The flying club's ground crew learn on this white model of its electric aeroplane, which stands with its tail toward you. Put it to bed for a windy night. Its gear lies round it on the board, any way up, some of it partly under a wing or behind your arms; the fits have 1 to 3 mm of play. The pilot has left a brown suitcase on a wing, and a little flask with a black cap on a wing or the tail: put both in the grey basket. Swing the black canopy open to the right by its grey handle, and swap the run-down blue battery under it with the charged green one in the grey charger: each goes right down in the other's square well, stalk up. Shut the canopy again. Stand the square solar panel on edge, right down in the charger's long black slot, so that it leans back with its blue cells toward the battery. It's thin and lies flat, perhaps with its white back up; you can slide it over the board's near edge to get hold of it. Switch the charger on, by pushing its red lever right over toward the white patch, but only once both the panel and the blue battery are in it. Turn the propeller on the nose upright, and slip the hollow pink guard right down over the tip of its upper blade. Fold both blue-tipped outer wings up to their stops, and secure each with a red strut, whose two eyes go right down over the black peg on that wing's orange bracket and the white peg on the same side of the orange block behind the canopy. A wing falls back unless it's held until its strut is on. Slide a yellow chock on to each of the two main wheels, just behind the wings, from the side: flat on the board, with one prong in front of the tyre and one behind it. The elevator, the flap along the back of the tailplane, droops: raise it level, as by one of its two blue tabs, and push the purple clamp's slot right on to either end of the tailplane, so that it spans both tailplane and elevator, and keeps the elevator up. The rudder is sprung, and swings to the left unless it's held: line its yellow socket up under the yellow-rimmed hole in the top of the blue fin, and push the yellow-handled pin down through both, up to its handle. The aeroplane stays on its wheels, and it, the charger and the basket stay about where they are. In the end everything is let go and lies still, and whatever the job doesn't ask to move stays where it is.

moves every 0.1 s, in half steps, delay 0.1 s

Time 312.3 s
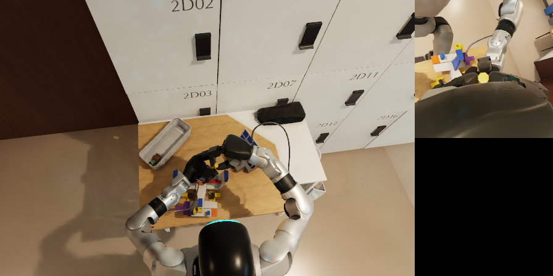C562 R503702333435563456424443531012e567705302 L501706335565429474538501593024e443717288

L499502502500500500505
L476512501500500500505
L452520497
L436512489496502509527
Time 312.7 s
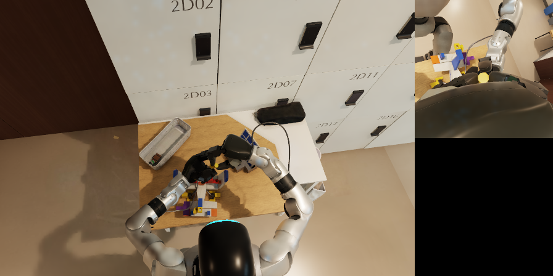C562 R503702333435562456424443531012e567705302 L499707334565429473538500593024e442717287

L433496482495502516527e456482457
L449472469493506529523e449464450
L469456456493512536515
R494508487498492492492 L478456453494512542510
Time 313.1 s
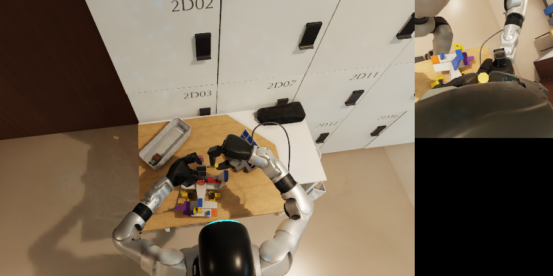C562 R503702333435562456424443531012e567705302 L488706331574437476538509592043e435712280

R487516472498484482492 L482472450490514541508
R482522465498478477492 L481484452489512538506
R482526465498478477492 L478492453488510540505
R490518479498486484492 L477504451488510540505
